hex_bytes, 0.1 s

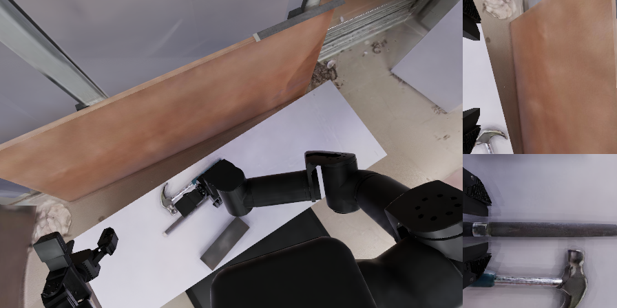R -76 1113 92, -13 98 -11, -67 0 74, 35. L -376 888 -28, -19 81 55, 95 0 32, 82. Camera 1148, 0 98 21, 100 0 0

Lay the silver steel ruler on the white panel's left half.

8138157518008008008F4800800800800800800000
